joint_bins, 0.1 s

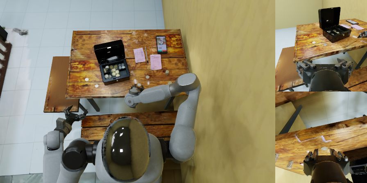R joints 14 72 -89 104 -54 -29 -79, 503 -69 11, 65 -17 -74, 25 97 0, 43. L joints 128 -71 -74 -136 -28 31 31, 309 339 110, 79 -22 -57, -28 -96 -2, 102. Camera -41 -23 1238, 37 -2 -93, -3 -100 1

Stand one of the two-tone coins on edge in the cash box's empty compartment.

128 128 128 128 128 128 128 104 128 128 128 128 128 128 128 255
